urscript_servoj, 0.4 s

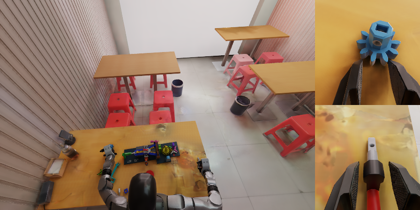R joints 11 -80 17 13 81 -1 13, 259 -377 28, 78 0 -63, 0 -100 0, 34. L joints -48 48 -34 47 -70 19 15, 424 328 15, 76 28 -58, 35 -94 0, 29. Camera -74 -67 1085, 67 -2 -74, -6 -100 -3
servoj([0.1849, -1.3982, 0.2985, 0.2300, 1.4106, -0.0090, 0.2326]) # right
rq_move(151) # right
servoj([-0.8435, 0.8448, -0.5909, 0.8163, -1.2268, 0.3244, 0.2589]) # left
rq_move(166) # left

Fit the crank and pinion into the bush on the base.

servoj([0.1799, -1.3922, 0.3025, 0.2372, 1.3988, -0.0087, 0.2426]) # right
rq_move(235) # right
servoj([-0.8577, 0.8373, -0.6031, 0.8376, -1.2218, 0.3279, 0.2470]) # left
rq_move(234) # left
